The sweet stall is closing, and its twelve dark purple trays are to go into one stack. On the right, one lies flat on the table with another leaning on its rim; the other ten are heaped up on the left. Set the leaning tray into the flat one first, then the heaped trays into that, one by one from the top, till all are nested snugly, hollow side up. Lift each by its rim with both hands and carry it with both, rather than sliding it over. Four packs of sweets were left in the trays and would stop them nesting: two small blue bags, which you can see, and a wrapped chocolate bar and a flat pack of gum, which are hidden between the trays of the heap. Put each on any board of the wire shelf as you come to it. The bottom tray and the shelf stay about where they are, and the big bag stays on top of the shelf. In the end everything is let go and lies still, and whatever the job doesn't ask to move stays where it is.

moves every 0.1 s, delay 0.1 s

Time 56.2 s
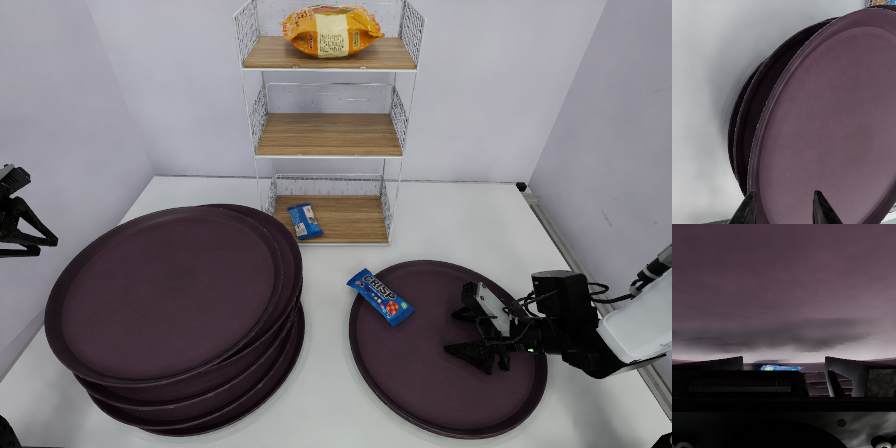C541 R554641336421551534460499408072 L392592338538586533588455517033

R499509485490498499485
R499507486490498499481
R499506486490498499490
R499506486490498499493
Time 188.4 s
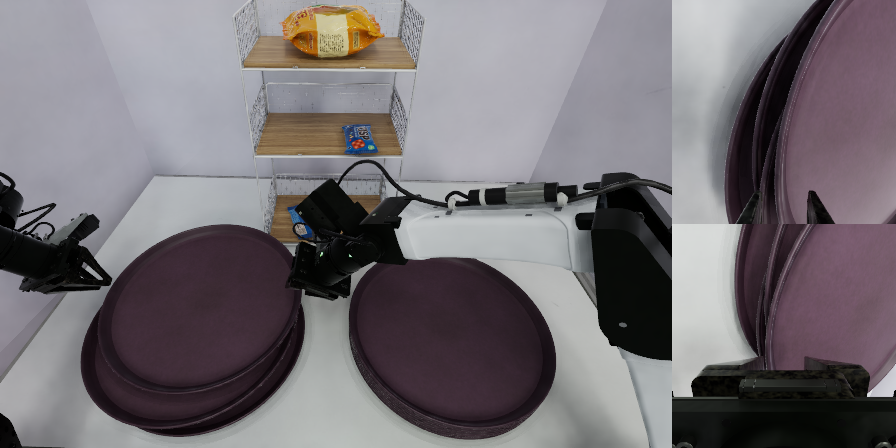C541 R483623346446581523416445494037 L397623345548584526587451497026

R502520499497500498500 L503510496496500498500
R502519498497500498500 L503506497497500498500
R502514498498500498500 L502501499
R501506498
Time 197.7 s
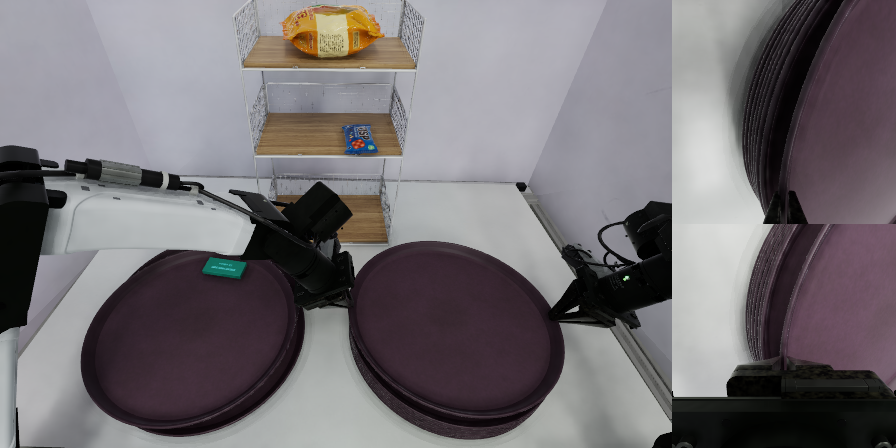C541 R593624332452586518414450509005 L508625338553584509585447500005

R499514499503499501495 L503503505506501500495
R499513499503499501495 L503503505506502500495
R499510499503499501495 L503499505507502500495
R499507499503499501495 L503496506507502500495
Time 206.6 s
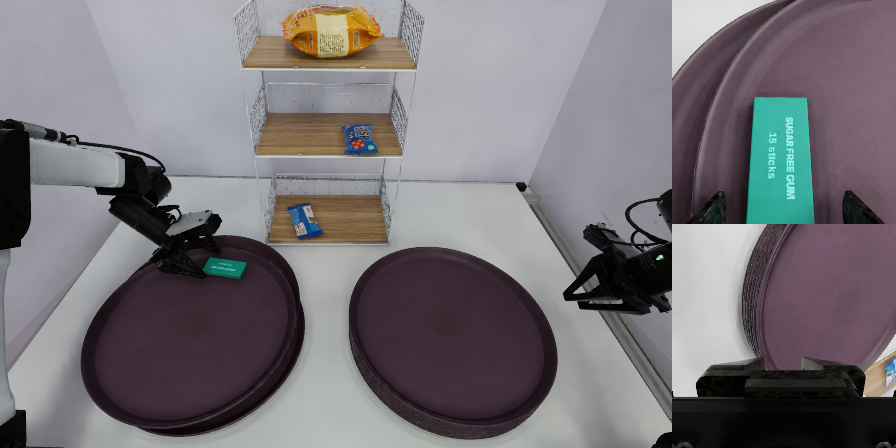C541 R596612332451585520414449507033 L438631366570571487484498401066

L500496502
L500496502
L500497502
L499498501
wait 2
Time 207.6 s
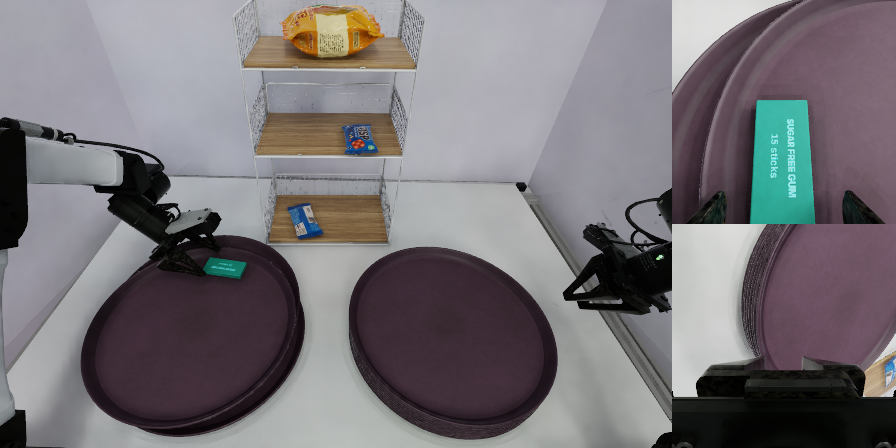C541 R596612332451585520414449507033 L438630366570571488484500401065

L500514502499500501493
L499516502
L499519501498500501493
L499521500498500501494
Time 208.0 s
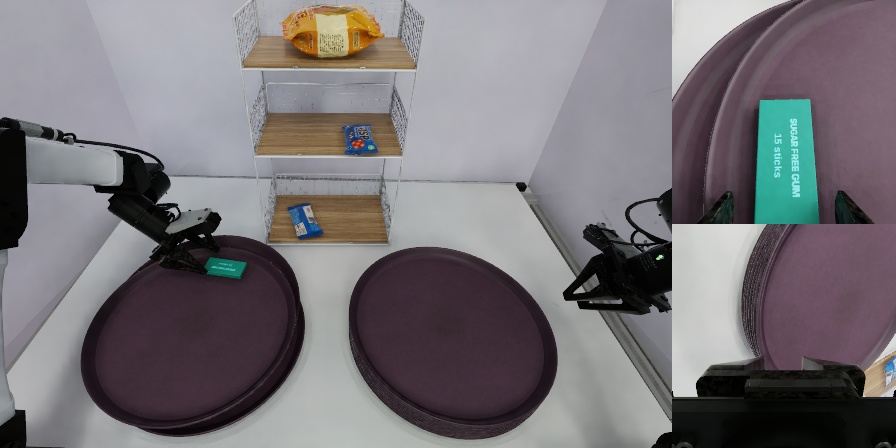C541 R596612332451585520414449507033 L438630367570571489483501401057

L499520499497500501488
L498520498497500501491
L498519497496500501480
L498517496496500501485
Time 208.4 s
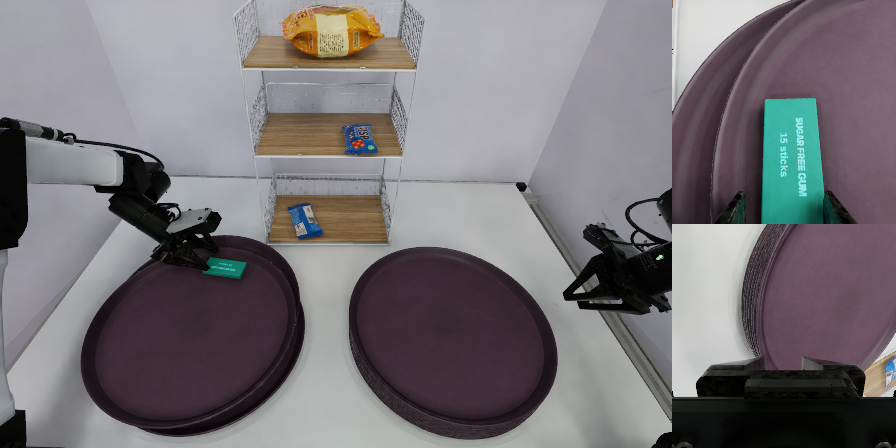C541 R596612332451585520414449507033 L438630368570571490483503401042

L499516496495500501481
L499515496495500501490
L499515496495500501494
L499515496495500501500
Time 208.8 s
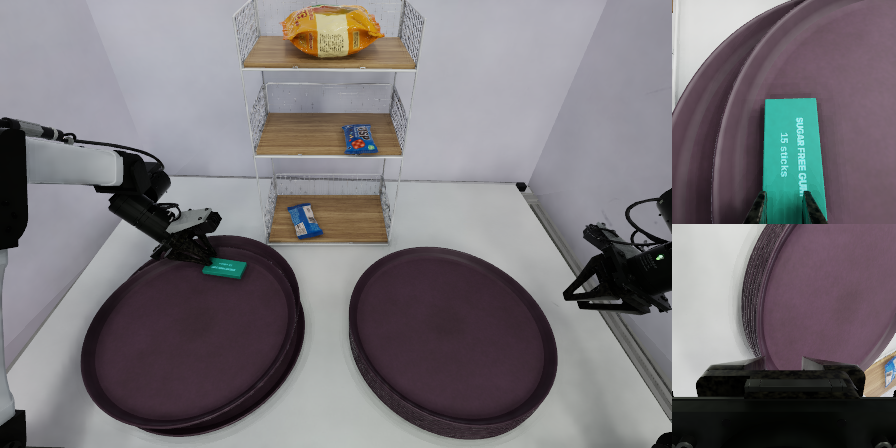C541 R596612332451585520414449507033 L438630368570571490483503402021

L499515496495500501500
L499515496495500501500
L498514496496500501500
L498513497496500501500
L498513497496500501500
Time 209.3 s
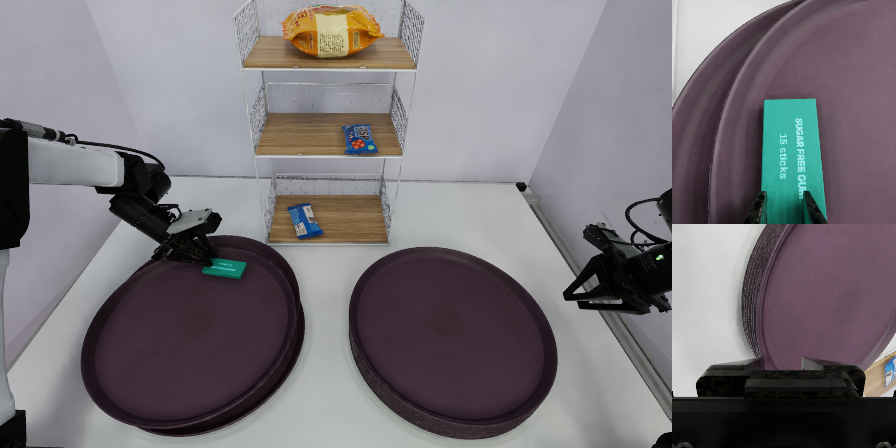C541 R596612332451585520414449507033 L438630367570570490483502401021

L498513497497500502500
L498507497497500502540
L498503497497500503540
L497503497497500503534
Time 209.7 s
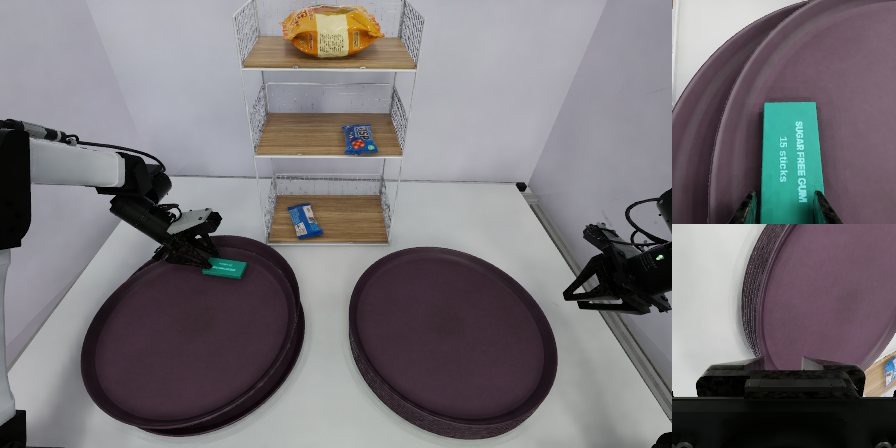C541 R596612332451585520414449507033 L438630367571570489483502401046

L497502497498500502508
L498500500499500502505
L499501502
L499505502500500502491
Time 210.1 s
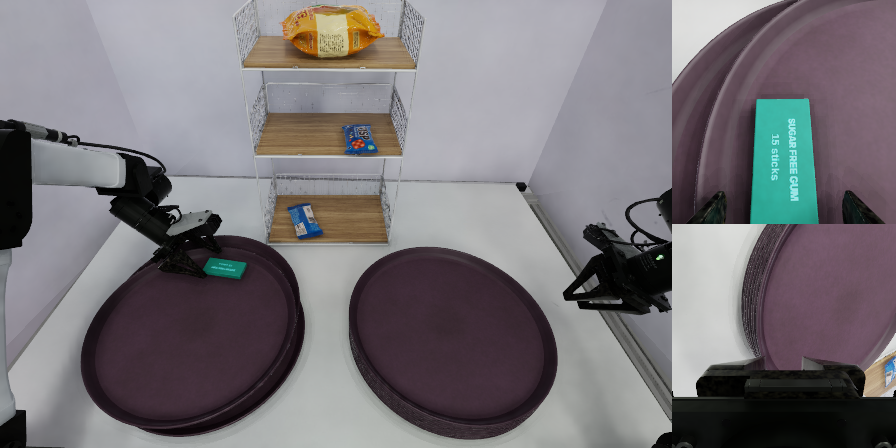C541 R596612332451585520414449507033 L438631366570570487483499401066

L498509502501500501491
L498512502501500501493
L499510503
L500512503501500500493
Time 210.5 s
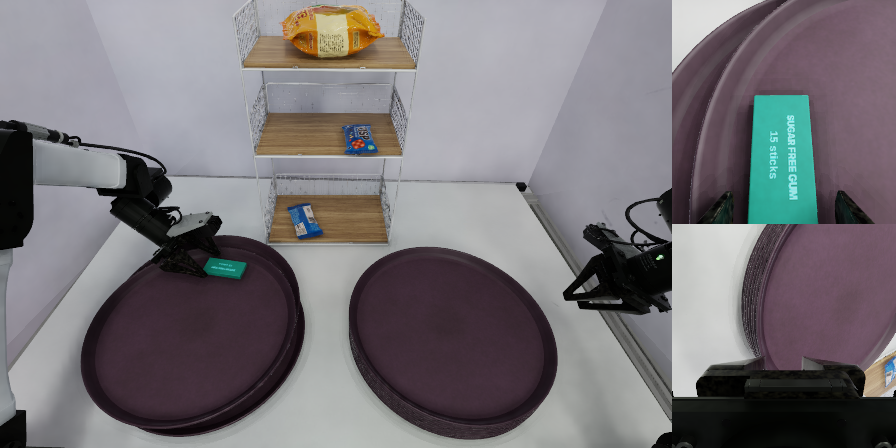C541 R596612332451585520414449507033 L438632366570571487483498401058

L500515502501500500494
L500514502501500501488
L499513502501499501492
L499511501500499501480
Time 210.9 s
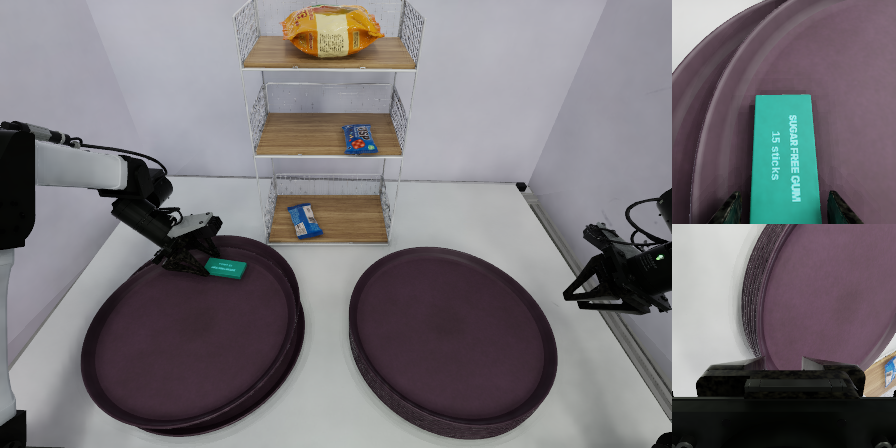C541 R596612332451585520414449507033 L438632366570570487483499402047

L498510500500499501485
L498508499500500502481
L498507499500500502484
L499507499500500502484
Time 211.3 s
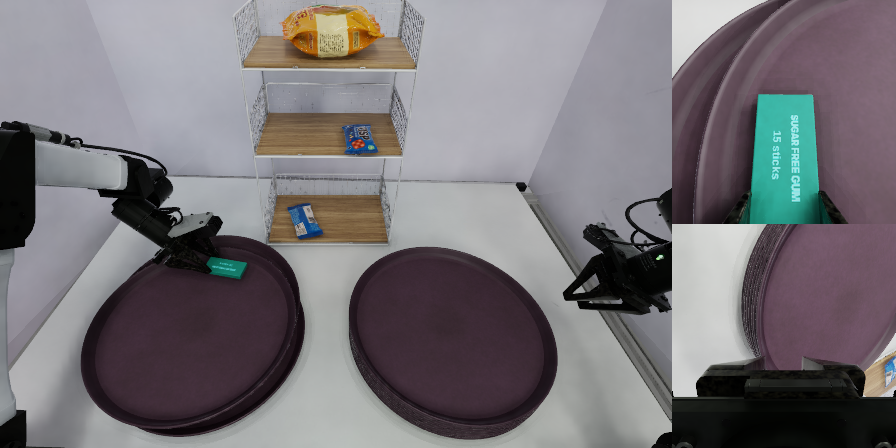C541 R596612332451585520414449507033 L438632367570570488483500402037

L498507500500499502484
L498507500
L498507500
L498507500
L498507500
L498507499
L498507498
L499496499499500501490
L500484500500501501490
L501477501503496499490
L503471502506492496490
L510464501509486492490
L515455503513481489490
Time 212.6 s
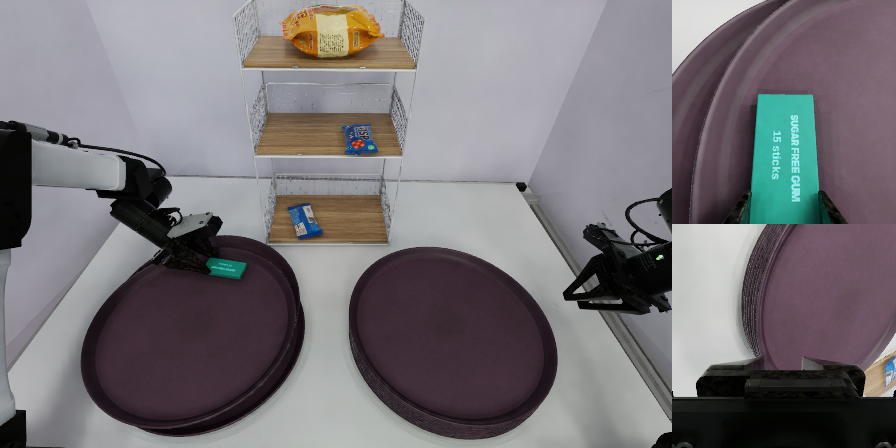C541 R596612332451585520414449507033 L438632365570571489486499401037

L522447508516478486490
L528441513518477483490
L533437515517477481490
L535434515517476480490
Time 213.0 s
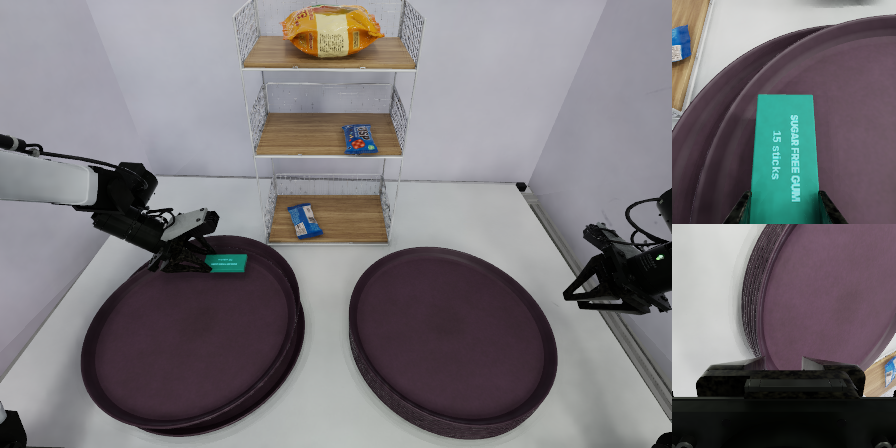C541 R596612332451585520414449507033 L441624362573568510506508401037

L538426515516476480490
L540419515516475480490
L529432518513481485490
L529431519512480485490
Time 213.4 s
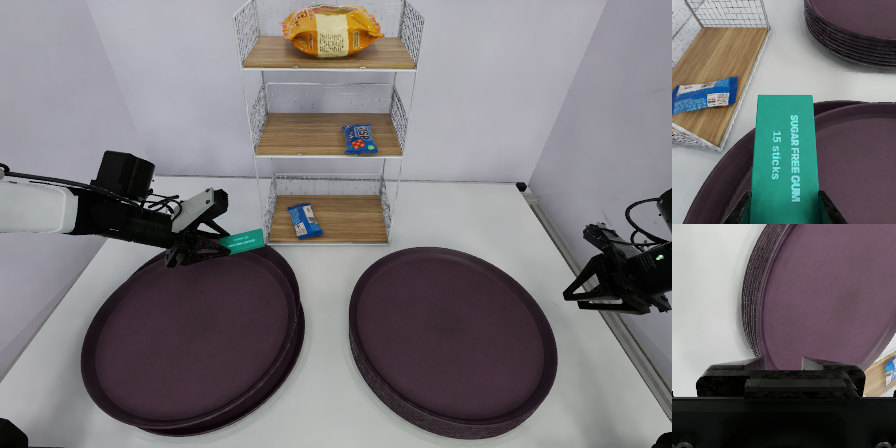C541 R596612332451585520414449507033 L452610361577556532527517405037

L530431520510478486490
L535430522510475485490
L539423523512473483490
L523432525512478485490
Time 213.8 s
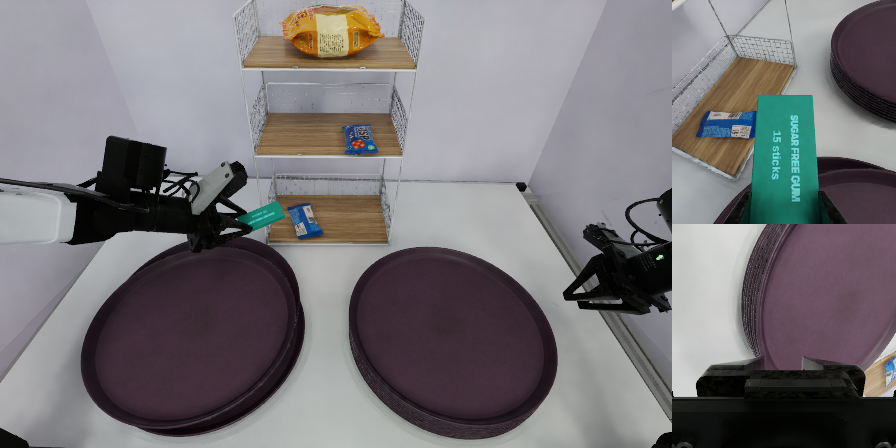C541 R596612332451585520414449507033 L463599364574549546544517412037

L516433533513475484490
L514435535514474483490
L517436537514472483490
L521439536514472482490
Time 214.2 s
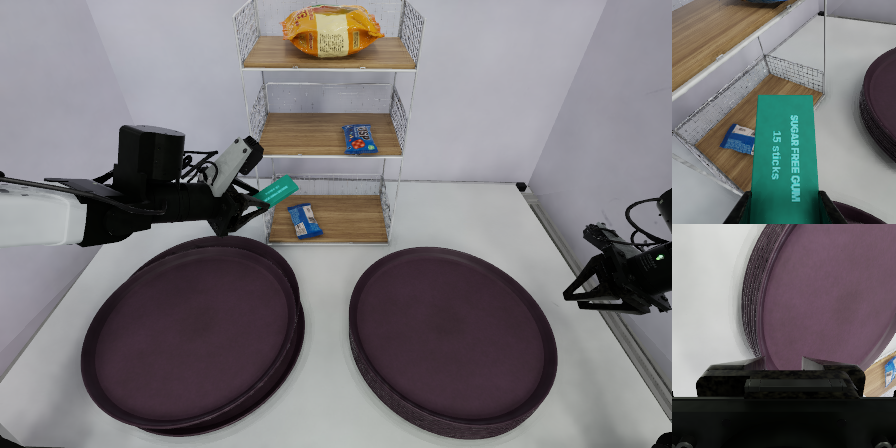C541 R596612332451585520414449507033 L469590369565542563562517424037

L516446539513470482490
L510451539512468482490
L508452539512467482490
L507450537512467481490
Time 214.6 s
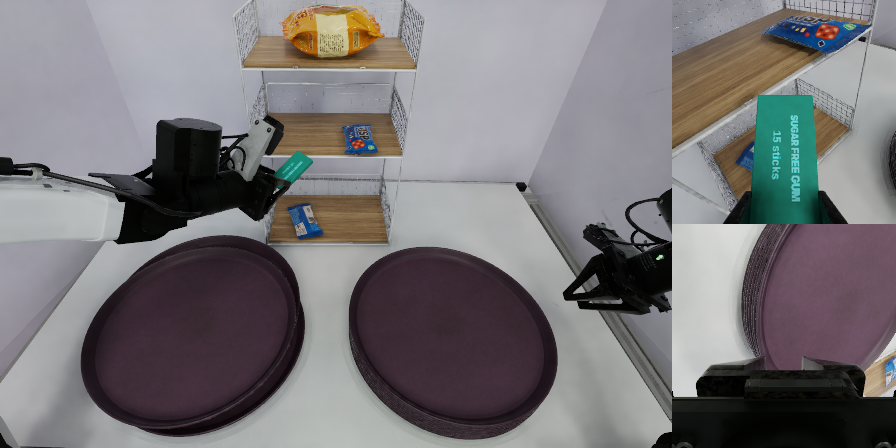C541 R596612332451585520414449507033 L476585377551535579579516441037

L505451535512468481490
L503453533511469482490
L500457531511470483490
L500461529510471485490
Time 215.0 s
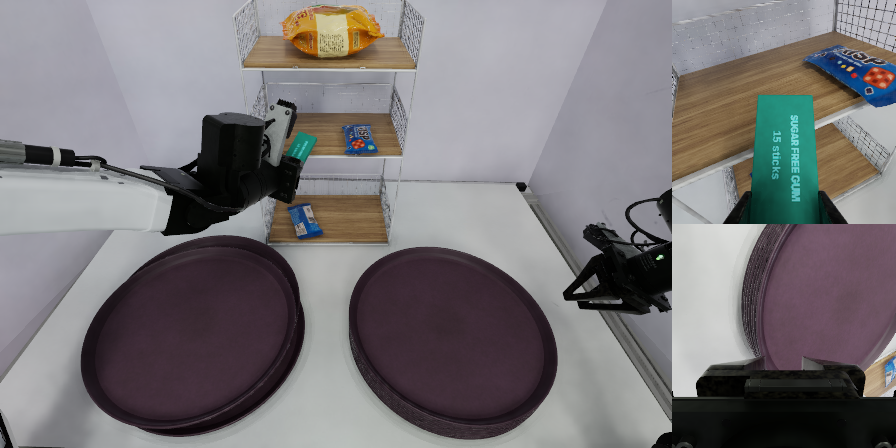C541 R596612332451585520414449507033 L481581386531527591593512465037

L498468525508472486490
L497474523506473488490
L495483519505478490490
L493489516505483491490
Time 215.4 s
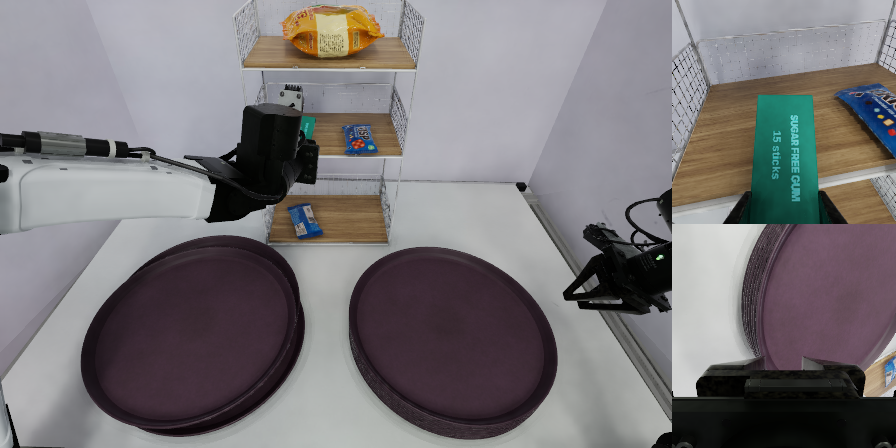C541 R596612332451585520414449507033 L483577393511522597599506488037

L492493512505488493490
L494488508505491493490
L496483508506494493490
L498479508506496492490
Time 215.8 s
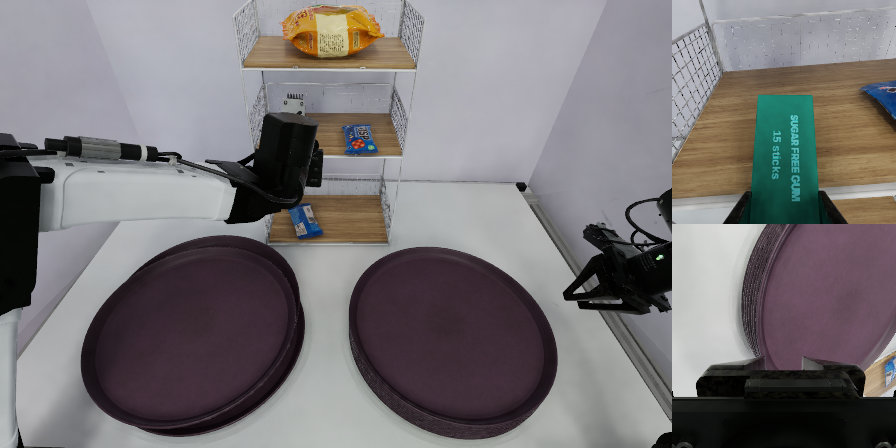C541 R596612332451585520414449507033 L482582396501523597600506498037

L498480508507497492490
L500483509507497493490
L500485509507497493490
L499483510507497493490
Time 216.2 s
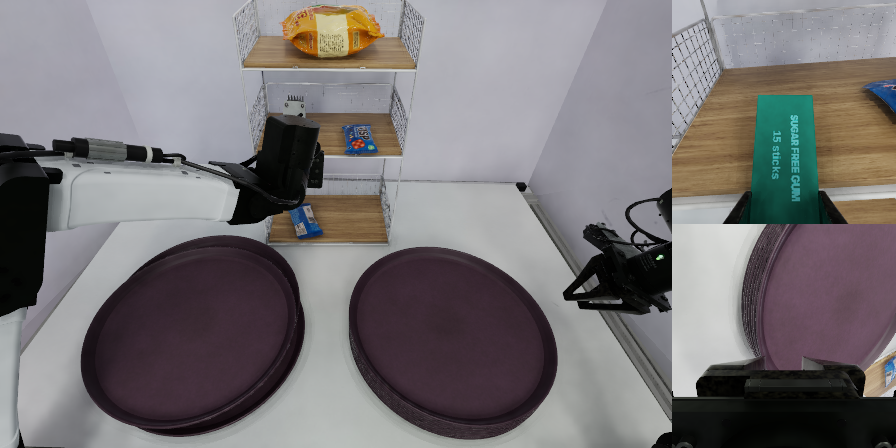C541 R596612332451585520414449507033 L482584396500523597600505498037

L498482508506498493490
L498482508506498494490
L498483507505498494490
L497483507505498494490
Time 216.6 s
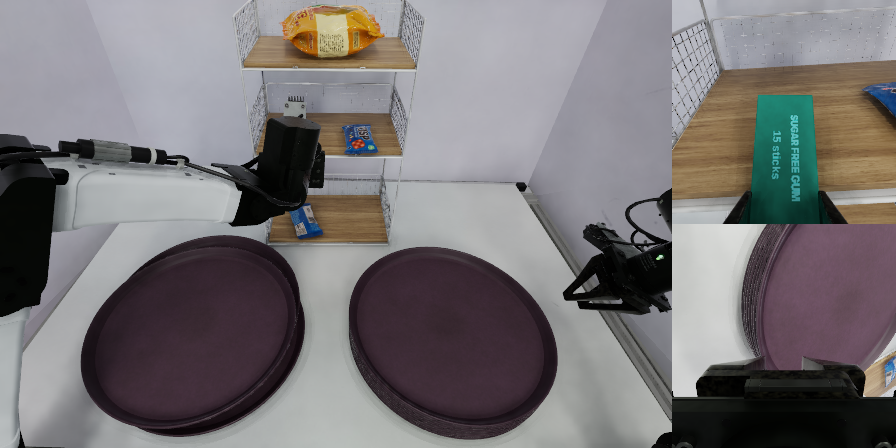C541 R596612332451585520414449507033 L482584397500522598600504499037

L498483507505498494490
L497483507505498494490
L497484506505498495490
L498486503504498496490
L499491501502499498490
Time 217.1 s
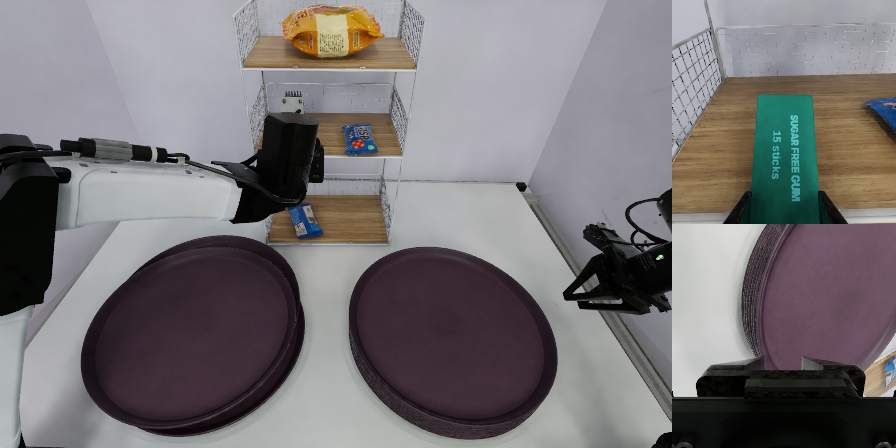C541 R596612332451585520414449507033 L482581399500519598600501500037

L500495499
hold
hold
hold
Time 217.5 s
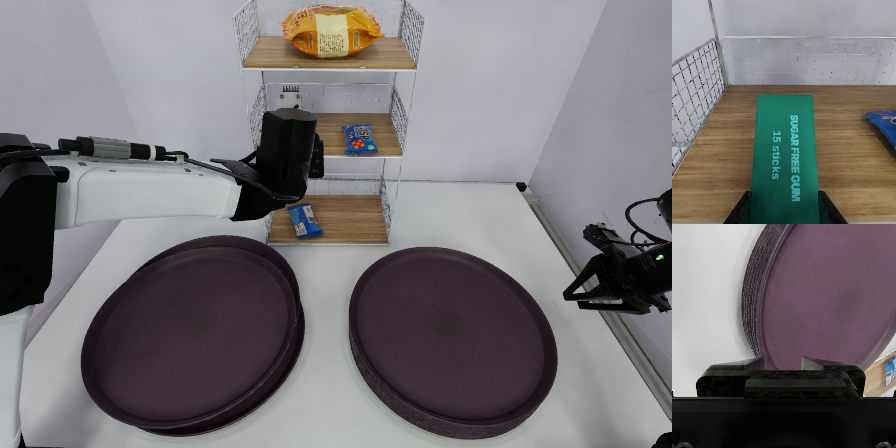C541 R596612332451585520414449507033 L482579399499517599600499501037

L500501499500500500514
L500502499500500500505
L500500499500500500522
L501499499500500500513
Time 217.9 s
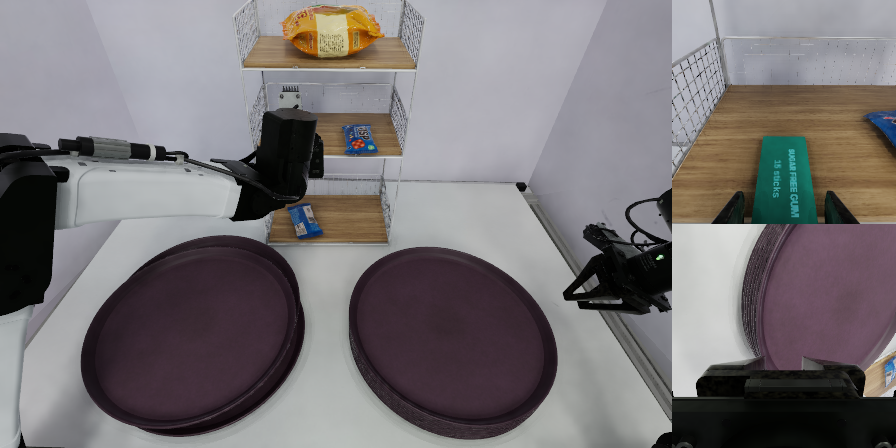C541 R596612332451585520414449507033 L482579399499517599600499501047

R489501500500499501500 L501499493500501500512
R478502500 L501498486
R465503501499499502500 L501498481
R455504500499499503500 L500498477
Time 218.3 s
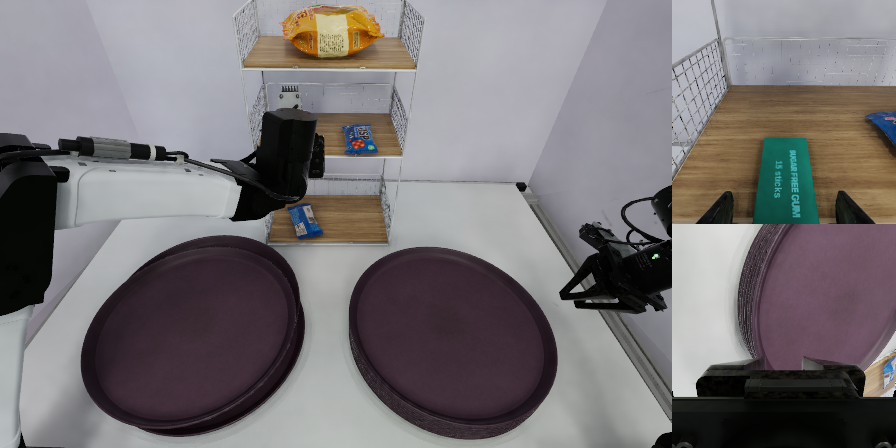C541 R593612333451585519414449505033 L481580399498517599600499502059

R458506498498500504500 L501494476
R459507498498502504500 L500488475500501499500
R459507500498503504500 L498488476
R454507500498502504500 L497490475499501499500
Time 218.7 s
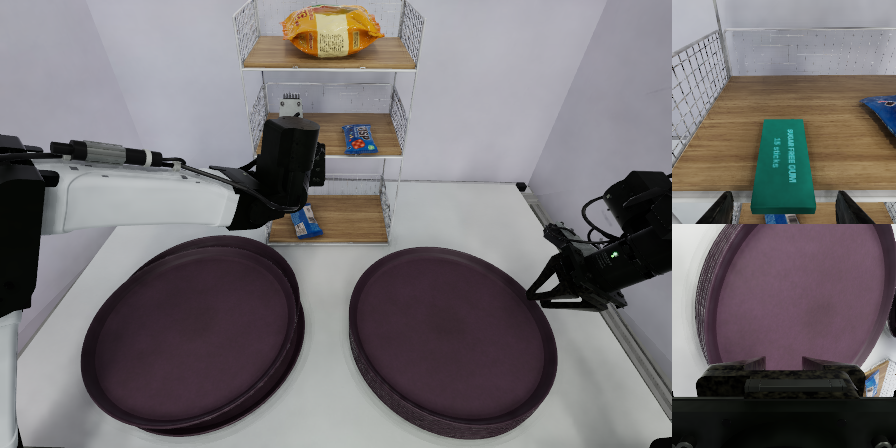C541 R579613332448584515415447502033 L482580394499518598600500501059

R466505501499503503500 L497495479
R467506502499504503500 L491502477494504500500
R467508503499505502500 L483508474490506499500
R458511501498503502500 L477513470487508499500
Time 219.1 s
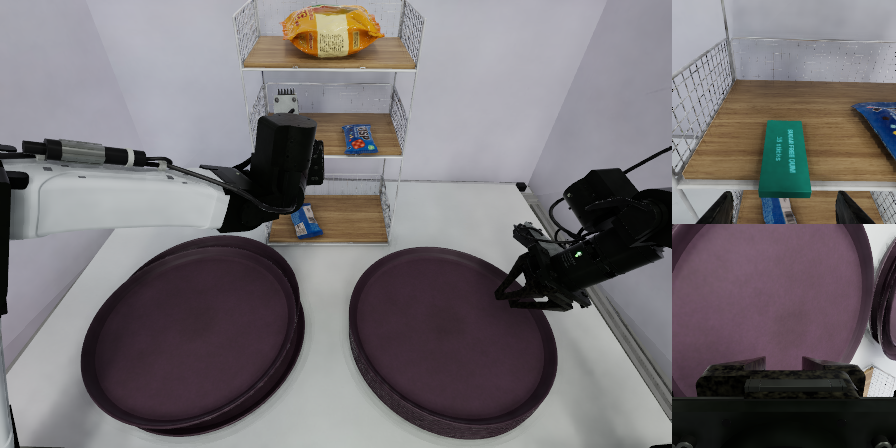C541 R567612333444582514417444501033 L481578390500518598600497501059

R467511501499503501500 L484508475489507499500
R469513503498504501500 L479511478488508498496
R469513505499505500500 L473519480485508499500
R460513504499503500500 L464530476482509500500
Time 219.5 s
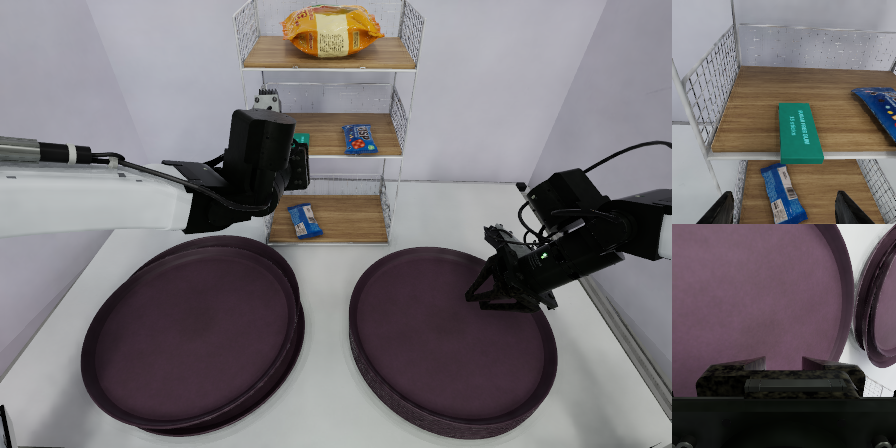C541 R555614332442581512419442500033 L476577383506525597600494496057

R468511504 L472524480485507500500
R468508508501504500500 L474522478486508499495
R465503511503505501500 L475524477485509499494
R455502511504504501500 L467532474483509499500
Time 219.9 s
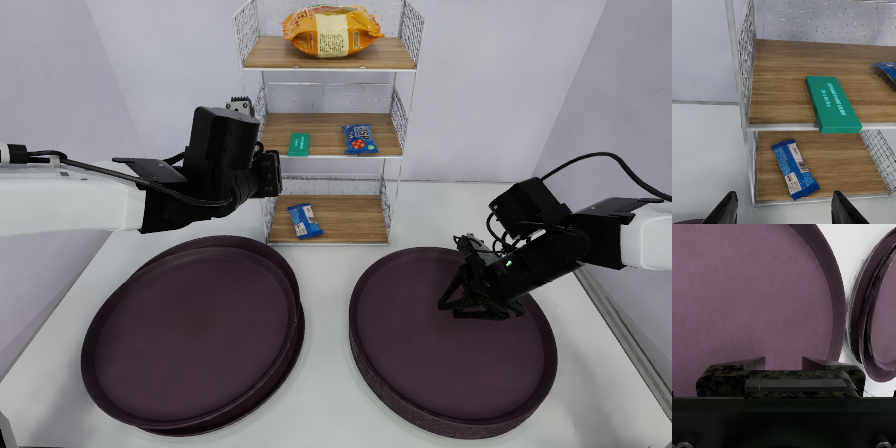C541 R545618331443582508418442502033 L467581379511535593599491492052

R463498511505503502500 L473526479485507500500
R463497515505505502500 L474525477486508499500
R462496516505505502500 L476527476485508498500
R453497515505504501500 L469534472483509499500
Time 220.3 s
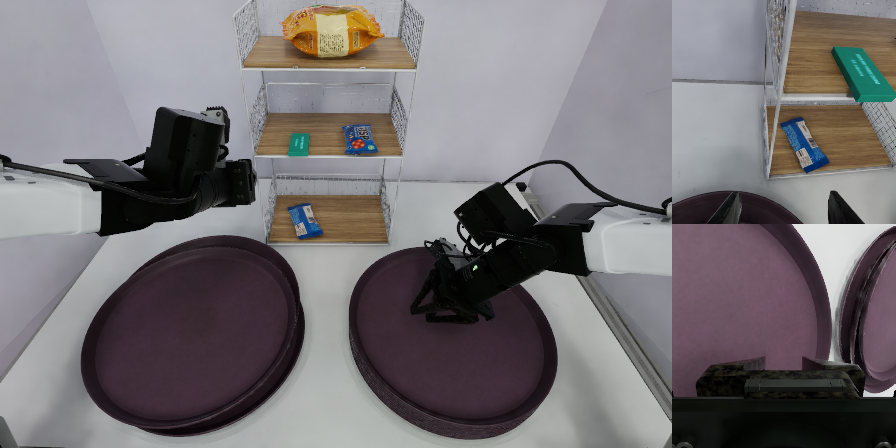C541 R534620330443582507418442501033 L458585375515545588599487489050

R461497511505503501500 L475528476486507499500
R465497511505504501500 L476527474486508498492
R466496512505505501500 L475530472485508498492
R460496513505505501500 L469535470483508499494
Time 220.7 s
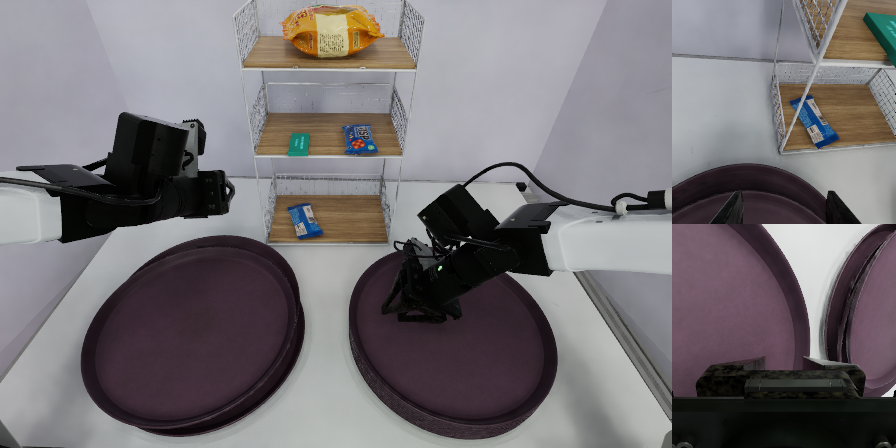C541 R523621331443582507418443500033 L448589370519552583598483488045

R459497511505504501500 L466536468483508499495
R463498510505504501500 L468535466483509499495
R468497510505504501500 L471537465483510498500
R470496511505504501500 L471537464482511498495
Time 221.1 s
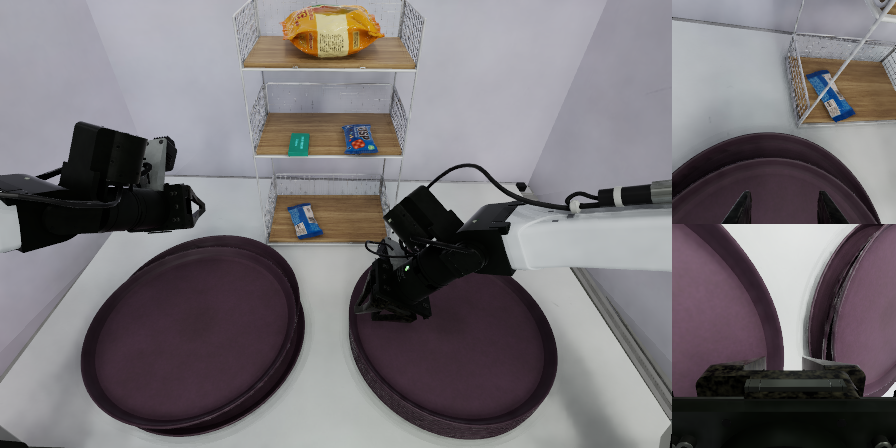C541 R512622332444582508417444499033 L436595365522561576597478489038

R471495510504504501500 L472538463482511497500
R473496509504504501500 L474537462482511497500
R476496507504504501500 L475537460481511497495
R478497506504504501500 L476536459481512496495
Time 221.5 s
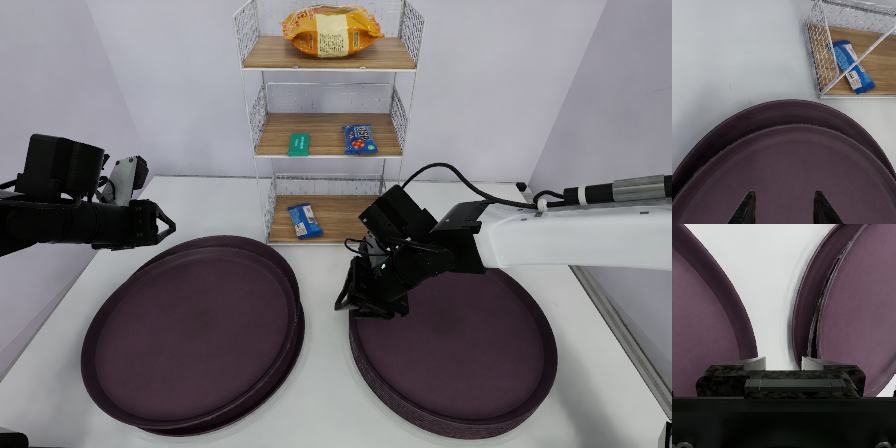C541 R504622333444582509417444499033 L424602359525569568596474491033

R479497506504504501500 L477535459481511495500
R478497507504503501500 L477536457480511494500
R478497507504503500500 L478535456479512492500
R482497506503503500500 L486530461482511493500
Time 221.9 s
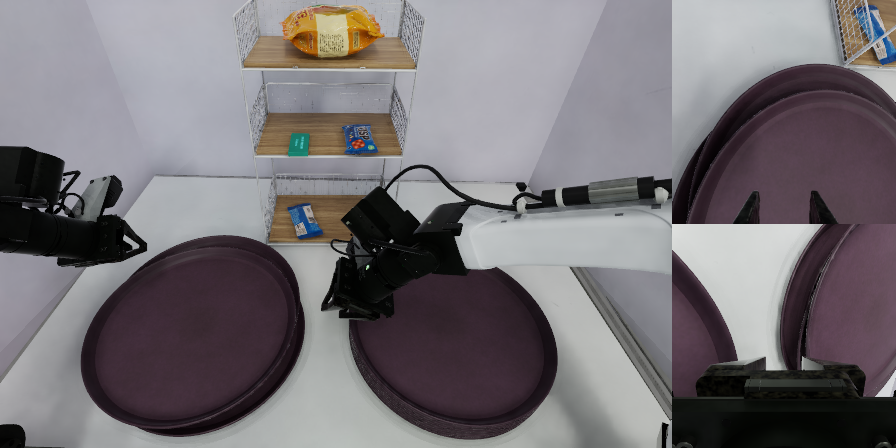C541 R498622333444582510417444499033 L413608352528577558595470493029

R481498505503503500500 L488530461480511491500
R482499503503503499500 L490527462480511490500
R479500504503503499500 L488524463481510489500
R478500503503503498500 L488519466482509489500
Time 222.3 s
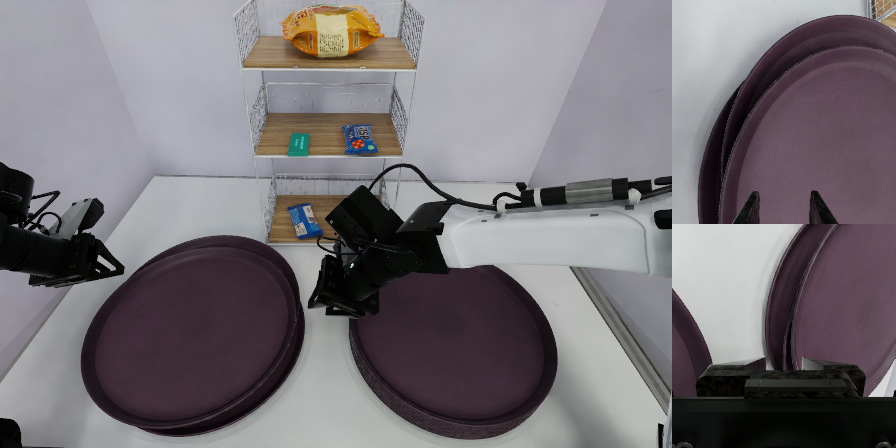C541 R493622334444582511418443498033 L403616345533584544594465496029

R478501503502504498500 L495513470485509489500
R479501504502504498500 L498511472486508488500
R482504504503504498500 L500510474486507488500
R485507503503504497500 L501509475486506487500
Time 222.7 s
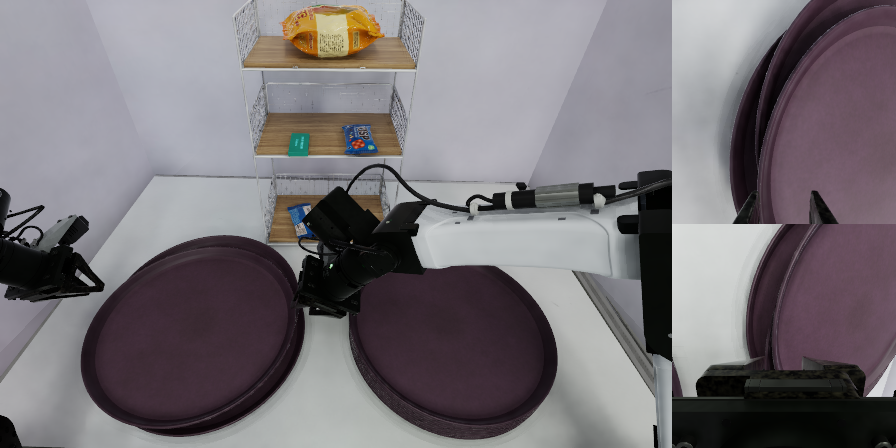C541 R486622334444582512417444498033 L396620339537587532592461499029

R491513503503504497500 L504511478487506487500
R495516503502503498500 L507511480488505488500
R498513503502503499500 L511509482491504489500
R498511504503503500500 L513507485493504490500
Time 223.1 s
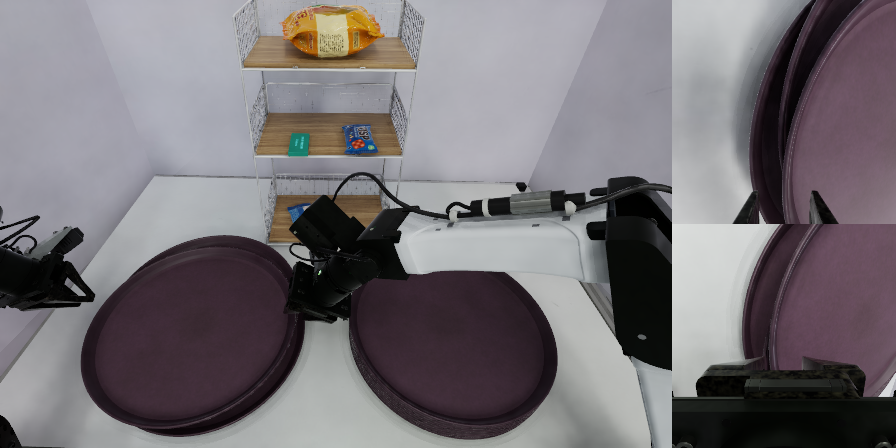C541 R483626334447584512416446498033 L393624337541588523590457501029

R498511504503503501500 L513506488496503491500
R498514504503503501500 L513508489496502491500
R500517503502503500500 L513509489497502491500
R500520501502503499500 L513510488497502491500
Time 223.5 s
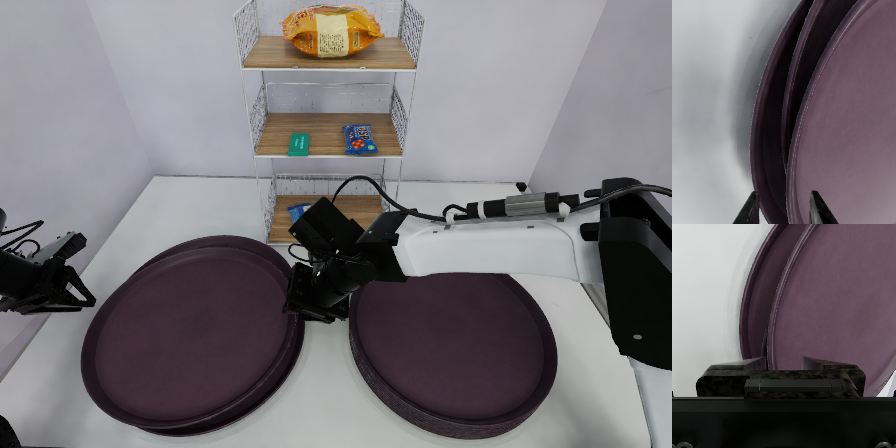C541 R482627335445583513416445498033 L393626336543588520590456501029

R500519500502503499500 L513512487497502491500
R500517500502503499500 L514512487496502491500
R500513500502503499500 L515510486496502491500
R500510500502503499500 L515507487496501491500
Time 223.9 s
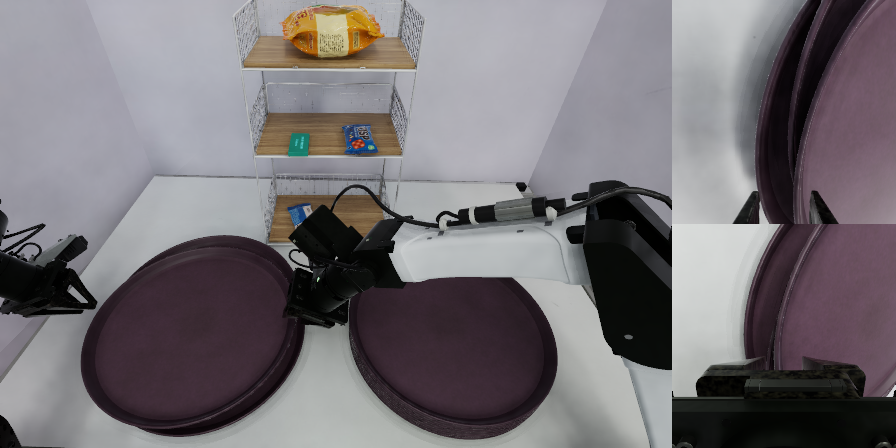C541 R482630335446583513416446498033 L392628336543588520590456501029

R500509500502502499500 L515505486496501491500
R500508500502502499500 L515505486496501491500
R500508500502502499500 L515505486496501491500
R501508499 L514504488497501492500
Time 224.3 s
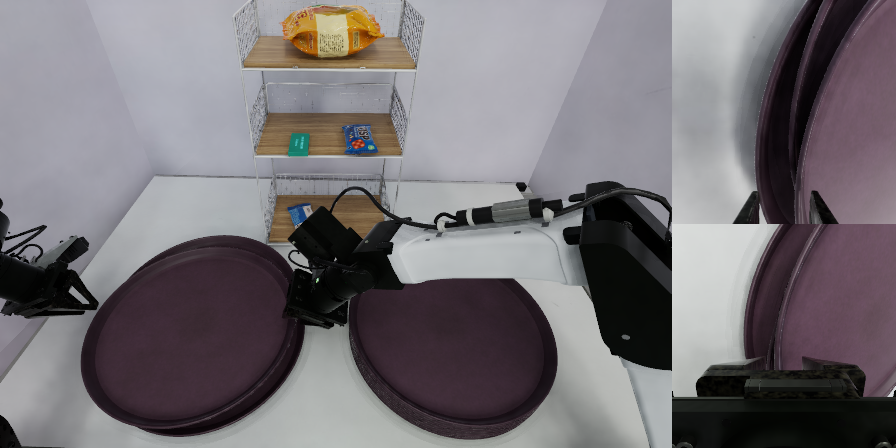C541 R482631335446583514416446499033 L393629336544587520589455501029

R501506499 L510502491498501494500
R501503500 L506499494498501496500
L503499496
L501499498
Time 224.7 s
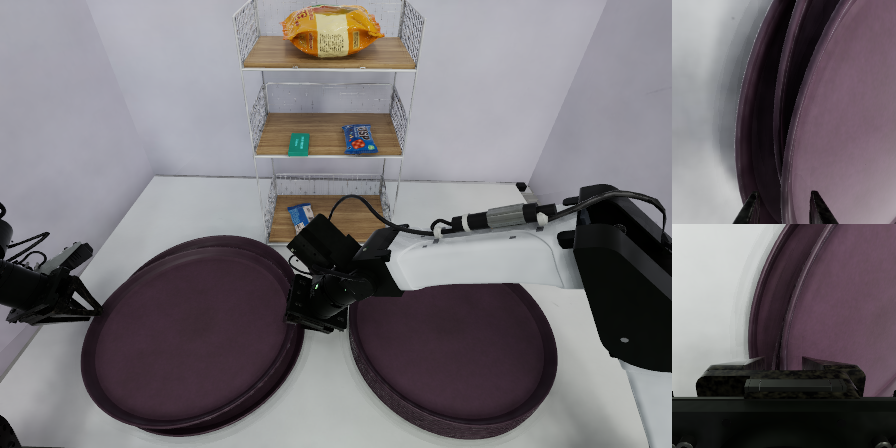C541 R482633335447583516416447499033 L396629334549585519587450500029

hold
hold
L499499502
L498499502
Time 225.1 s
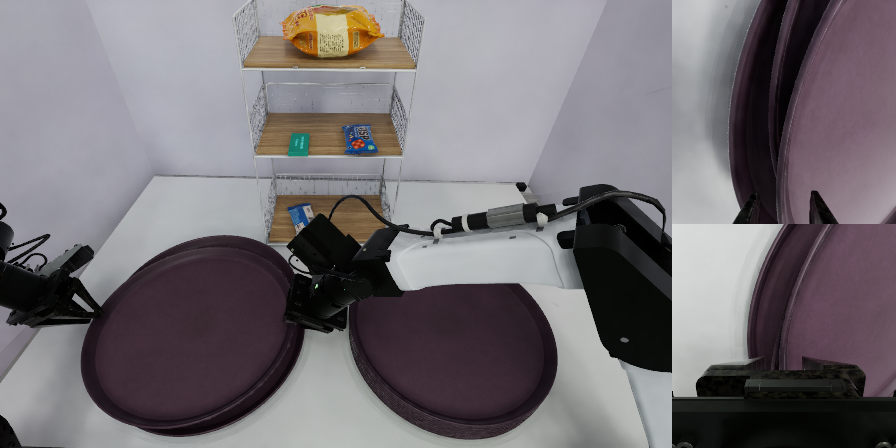C541 R482633335447583516416446499033 L396630333550585517586449501029

L498499502
L498499502
L498499502
L498499502
L498499502
L498499502
L499499501
L499500501
hold
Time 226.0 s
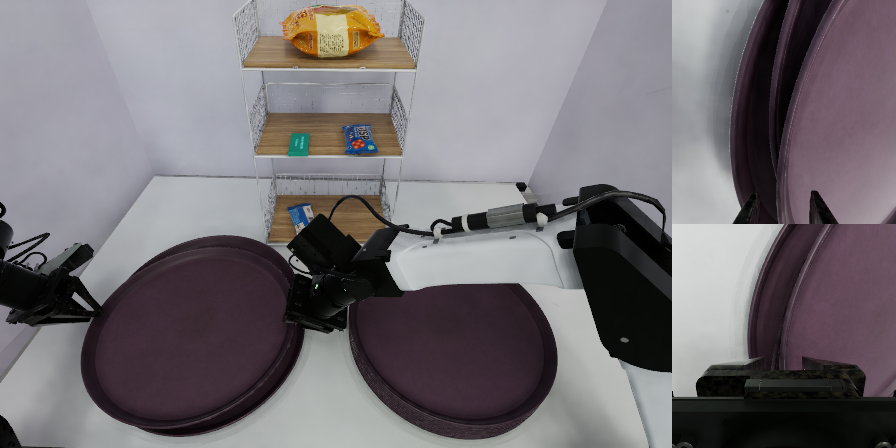C541 R482633335447583516416446499033 L396629333550585518586449501029

hold
R499501501500500500485 L501503501500500501489
R497503501500500500485 L502506501500500501489
R496504501500500500490 L502507502500500501493
R496504501500500500494 L502507501500500501495
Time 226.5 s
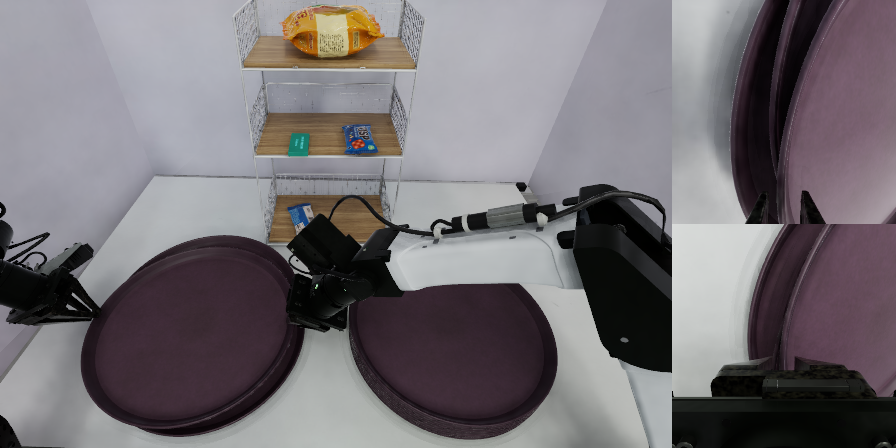C541 R482633335447583516416446499019 L396629334550585518586449501019

R496504501500500500495 L502507500499499501495
R496503501 L503506499
R495502501 L503506498
R495501501 L504506497
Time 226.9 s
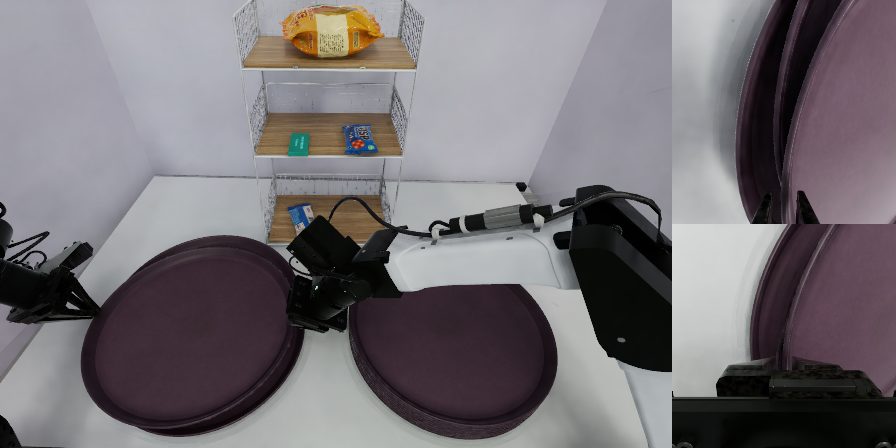C541 R482634335448584516415447499015 L395629334549585519586450501014

R495498502 L504506497
R496497502501500501495 L503505497499500500495
R497496501501500501495 L502504496499500500495
R498496501501500501487 L500502498499500500487
